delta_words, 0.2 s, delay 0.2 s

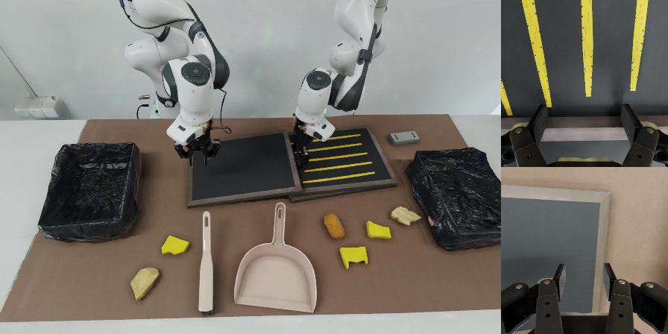R -171 752 588, -12 99 -1, -98 -12 -14, 44. L 174 843 673, -5 100 -3, 10 -2 -99, 80. Camera 889, 0 80 60, 100 0 0

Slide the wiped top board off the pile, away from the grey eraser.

R right 0 close 1 L right 6 up 4 away 1 tipaway 1 tipleft 2 close 1
